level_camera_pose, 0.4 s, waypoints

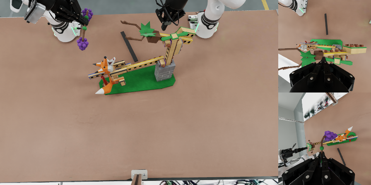R -215 487 463, 64 77 -4, -76 64 4, 7. L 96 570 509, -24 97 -7, 93 25 26, 1. Camera 1046, -2 94 34, 100 2 0
R446622366564577496424564504007 L524643377476597493593525526001

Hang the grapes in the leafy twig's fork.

R465618366577564509437577493000 L524643377476597492593525526000
